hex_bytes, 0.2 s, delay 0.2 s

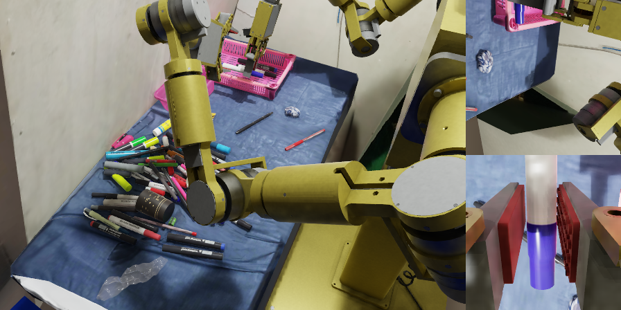R 47 741 1006, -28 91 -30, 36 39 85, 17. L -7 573 857, 36 61 70, 20 -79 58, 82. Camera 865, 0 74 67, 100 0 0

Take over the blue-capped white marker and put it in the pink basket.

8239B88426AE7EE7DEF61800800800800800800002
